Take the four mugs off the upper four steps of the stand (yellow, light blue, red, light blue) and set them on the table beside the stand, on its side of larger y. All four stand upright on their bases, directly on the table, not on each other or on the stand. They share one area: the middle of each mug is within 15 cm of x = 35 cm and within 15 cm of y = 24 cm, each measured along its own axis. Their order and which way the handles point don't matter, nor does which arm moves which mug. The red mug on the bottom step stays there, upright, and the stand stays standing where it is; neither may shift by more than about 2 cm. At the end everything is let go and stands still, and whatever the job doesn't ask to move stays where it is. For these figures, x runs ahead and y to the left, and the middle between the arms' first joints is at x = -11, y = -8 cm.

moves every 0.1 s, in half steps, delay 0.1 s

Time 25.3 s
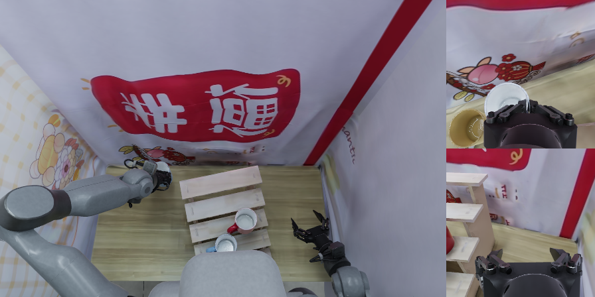C566 R576800316472558576594499535090e598733164 L446811358519587546593498465007e387679287

L503560518500492500494
L502572515497492500494
L501552511498494499494e504546522
L501540508e498542511
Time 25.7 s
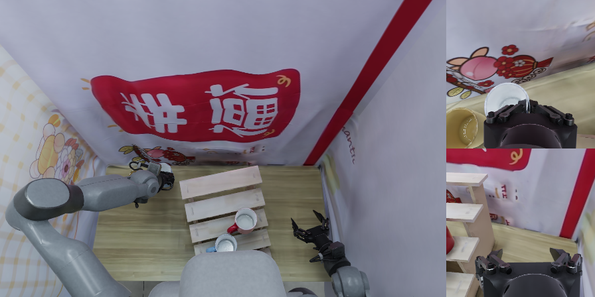C566 R576800316472558576594499535090e598733164 L447822362517587547595498469007e390687293

L499538504
L499538502
L503530500500498500494
L503524500
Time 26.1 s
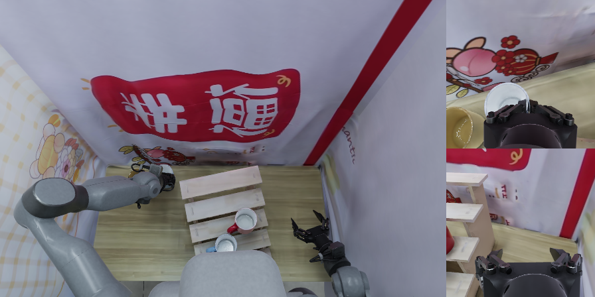C566 R576800316472558576594499535090e598733164 L447829363517587547595498470007e390693295

L503520500
L500514500
L503514500
L503516497
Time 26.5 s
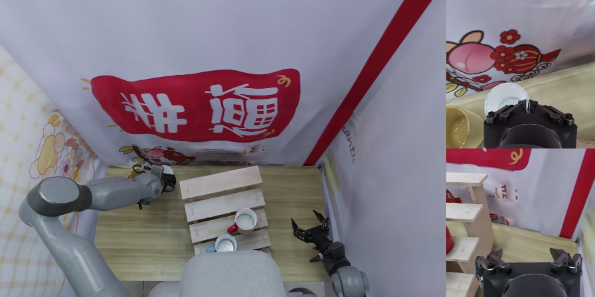C566 R576800316472558576594499535090e598733164 L446832363516586548596498471007e391695297

L503518497
L503514497
L501508498500500500530e496512499
L503504497500500500530e494510498
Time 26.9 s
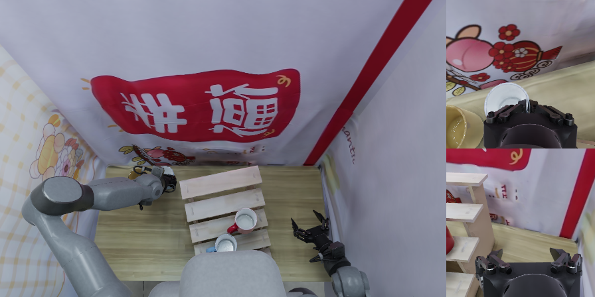C566 R576800316472558576594499535090e598733164 L447834363516586548596498471009e392697298

L500504494497500500524
L499508492497500500507
L500506494
L498506493
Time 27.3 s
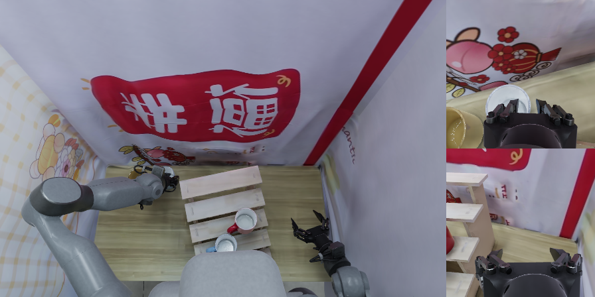C566 R576800316472558576594499535090e598733164 L447834364516586548596498471035e391698297

L498504496
L498504496
L498502496
hold
